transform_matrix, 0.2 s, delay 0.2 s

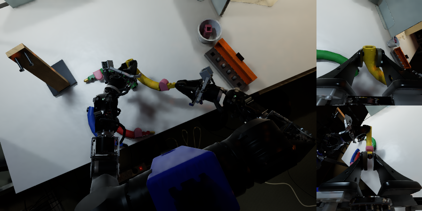R 243 -137 158, 69 68 -26, 43 -67 -60, 12. L 394 -7 127, 62 -64 -45, -37 -75 56, 30. Camera 93 12 919, 14 -6 -99, -41 -91 0
right matrix: 0.584 0.434 0.686 0.243 -0.297 -0.673 0.678 -0.137 0.755 -0.600 -0.264 0.158; gripper: 0.012
left matrix: 0.692 -0.368 0.622 0.394 0.180 -0.746 -0.641 -0.007 0.700 0.555 -0.450 0.127; gripper: 0.030

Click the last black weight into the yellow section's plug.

right matrix: 0.589 0.430 0.684 0.247 -0.297 -0.671 0.679 -0.129 0.751 -0.603 -0.268 0.153; gripper: 0.000
left matrix: 0.694 -0.377 0.614 0.395 0.184 -0.731 -0.657 -0.007 0.696 0.568 -0.438 0.129; gripper: 0.000
